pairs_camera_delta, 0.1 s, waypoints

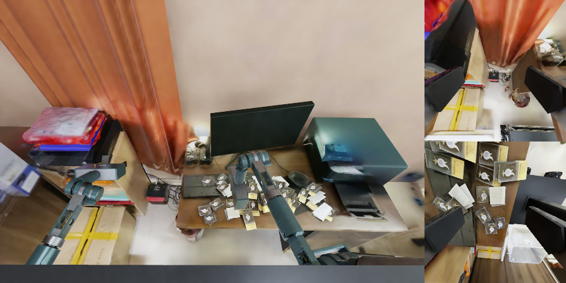R 99 247 878, 0 64 77, 11 77 -63, 80. L -428 101 886, -3 -12 99, 100 -1 3, 80. Base. Camera 998, 1 -63 -77

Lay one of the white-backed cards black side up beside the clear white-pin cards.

R: position x=+0 y=+4 z=+5 rotation rx=+0.0 ry=-0.2 rz=+0.7 | L: position x=+0 y=+4 z=+5 rotation rx=+0.0 ry=+0.0 rz=+0.1 | base forward=+0 left=+0 turn_left=+0.0
